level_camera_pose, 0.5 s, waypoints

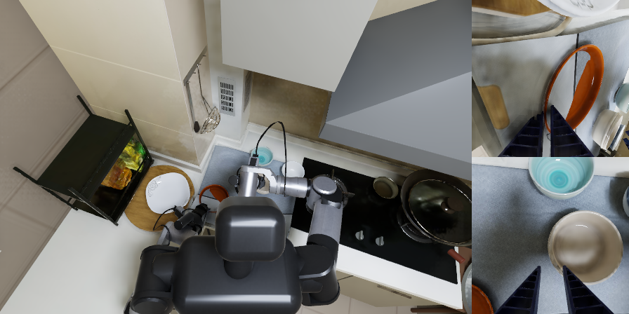R 98 1133 533, 13 86 49, 98 -3 -20, 29. L -110 1207 416, 26 74 62, 28 -67 69, 10. Camera 1225, 1 86 51, 100 -2 0
R525783383513586549598497480029 L473802354526574562528433569010

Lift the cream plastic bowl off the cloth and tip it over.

R524783383513586549598497480030 L473801354526574562528433569000
